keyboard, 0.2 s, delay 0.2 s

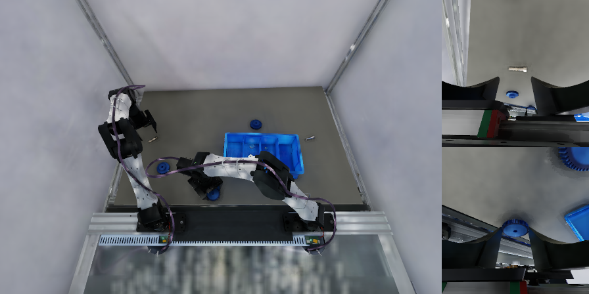R -77 830 229, -1 100 0, 76 1 64, 61. L -416 802 531, 0 100 0, 83 0 56, 75. Camera 855, -4 87 48, 100 4 0

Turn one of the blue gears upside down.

R> x34 L> d1 f2
